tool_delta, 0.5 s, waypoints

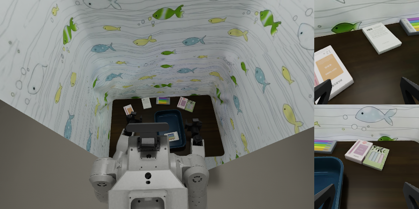R 296 1263 524, -3 36 93, 100 -1 4, 89. L -177 1331 595, 18 46 87, 98 1 -21, 89. Camera 1421, 1 88 47, 100 -1 0

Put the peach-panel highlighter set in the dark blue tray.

R500500500 L504412567557482464501
